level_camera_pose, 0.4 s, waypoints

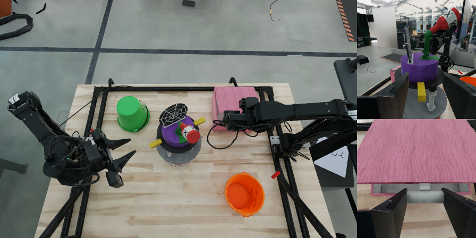R 257 737 365, 2 82 57, 100 0 -4, 40. L -162 575 184, 89 0 46, 46 0 -89, 39. Camera 919, -2 90 44, 100 2 0
R564684341502582557600500496040 L459644296589500546546500411039

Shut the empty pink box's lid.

R564691339502584554600500497000 L459644296589500546546500411040
